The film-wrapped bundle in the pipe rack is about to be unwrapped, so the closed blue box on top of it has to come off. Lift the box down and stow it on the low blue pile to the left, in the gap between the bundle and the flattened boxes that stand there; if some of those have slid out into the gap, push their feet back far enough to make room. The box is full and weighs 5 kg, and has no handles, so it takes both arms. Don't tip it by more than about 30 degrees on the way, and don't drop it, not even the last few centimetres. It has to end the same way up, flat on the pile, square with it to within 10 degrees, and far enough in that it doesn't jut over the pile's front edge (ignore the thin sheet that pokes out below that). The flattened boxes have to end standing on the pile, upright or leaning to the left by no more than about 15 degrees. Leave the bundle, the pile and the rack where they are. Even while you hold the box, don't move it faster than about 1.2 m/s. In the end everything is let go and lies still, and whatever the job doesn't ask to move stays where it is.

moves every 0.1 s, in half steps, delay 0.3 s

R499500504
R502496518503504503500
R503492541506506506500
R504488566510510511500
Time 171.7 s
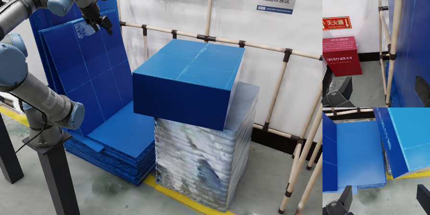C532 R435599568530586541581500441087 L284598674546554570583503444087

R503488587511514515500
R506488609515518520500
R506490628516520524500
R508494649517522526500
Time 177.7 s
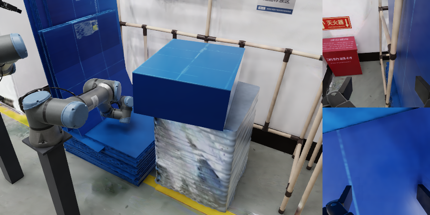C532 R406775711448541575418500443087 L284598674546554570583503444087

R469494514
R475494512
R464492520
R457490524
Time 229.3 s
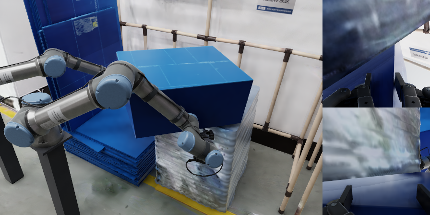C532 R544709528485525596401502484087 L504705634597476495497468595035

R505488503 L504474494
R505488503 L504474494
R505488503 L505472496
R505488503 L505472496
R503488501 L502472493
R500488500 L499472492
R493488498 L494472489
R491488497 L494468489503502495500
R487488494 L489468487503502495500
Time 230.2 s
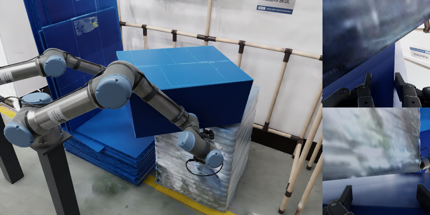C532 R544709528485525596401502484087 L503705633597476494497468595035

R485490492 L486468483503502495500
R480490490 L481470481
R475490487 L481470481
R475488487 L479470480503502495500
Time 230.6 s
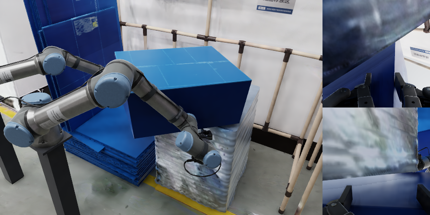C532 R542709527485525596401502484087 L501705632597476494498468595036

R475488487501502497500 L478470478503502495500
R475490487 L478470478503502495500
R475490487 L479472480
R477488488 L481472479503502495500
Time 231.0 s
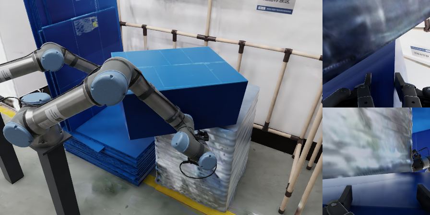C532 R537709525485525596401502484087 L496705630597476494498468595036

R477488488 L481472479
R475490487 L481472479
R475490487 L479470480501502496500
R473490488 L479472480501502496500
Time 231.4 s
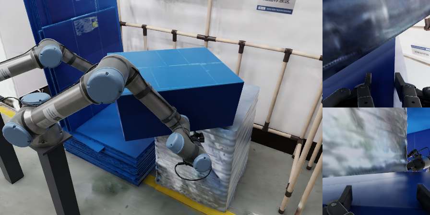C532 R531709523486525596401503485087 L491706628597476494498468595036

R475490487 L477472480503502495500
R473492488 L477472480503502495500
R475492487 L479472480503502495500
R475492489 L479472481503502495500
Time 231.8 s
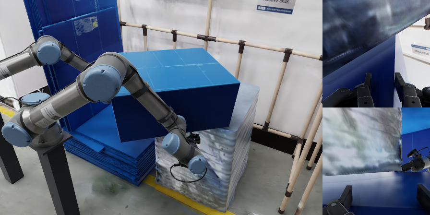C532 R526709520486525596401503485087 L486706625597476494498468595036

R477490488 L477474482503502495500
R475492489 L475474481
R475492489 L475474481
R473492488 L475474483
